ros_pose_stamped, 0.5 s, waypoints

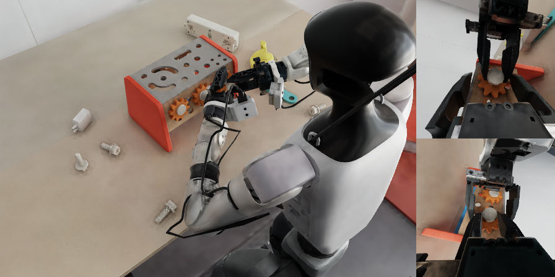R 327 -18 120, 37 91 -17, 0 19 98, 25. L 343 -14 123, 66 -75 5, -15 -20 -97, 67. Camera -220 415 780, 52 -35 -78, -55 -83 0
right_pose: {position: {x: 0.3274, y: -0.0177, z: 0.1197}, orientation: {x: 0.122, y: 0.756, z: 0.626, w: 0.146}}
right_gripper: {position: 0.0253}
left_pose: {position: {x: 0.3433, y: -0.0142, z: 0.1228}, orientation: {x: -0.322, y: 0.608, z: -0.704, w: 0.173}}
left_gripper: {position: 0.0666}

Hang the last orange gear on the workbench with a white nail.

right_pose: {position: {x: 0.3351, y: -0.0170, z: 0.1200}, orientation: {x: 0.144, y: 0.765, z: 0.616, w: 0.123}}
right_gripper: {position: 0.0092}
left_pose: {position: {x: 0.3306, y: -0.0006, z: 0.1211}, orientation: {x: -0.325, y: 0.611, z: -0.701, w: 0.171}}
left_gripper: {position: 0.0723}
